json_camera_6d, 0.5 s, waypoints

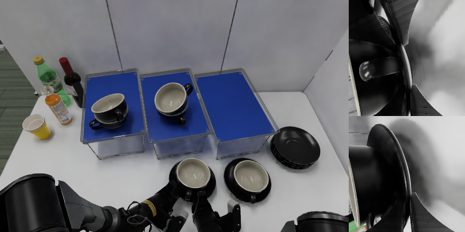R 70 259 672, -15 -22 96, 9 97 24, 5. L 7 240 685, 56 -6 83, -42 84 34, 5. Camera 732, 0 -61 -79
{"right": {"position": [0.070, 0.259, 0.672], "rotation": [0.984, -0.125, 0.129, 0.091, 0.967, 0.240], "gripper": 0.005}, "left": {"position": [0.007, 0.240, 0.685], "rotation": [0.718, 0.536, -0.445, -0.417, 0.842, 0.342], "gripper": 0.005}}

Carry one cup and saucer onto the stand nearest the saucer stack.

{"right": {"position": [0.074, 0.247, 0.666], "rotation": [0.983, -0.147, 0.108, 0.111, 0.951, 0.287], "gripper": 0.000}, "left": {"position": [0.009, 0.230, 0.680], "rotation": [0.715, 0.550, -0.432, -0.405, 0.829, 0.385], "gripper": 0.000}}
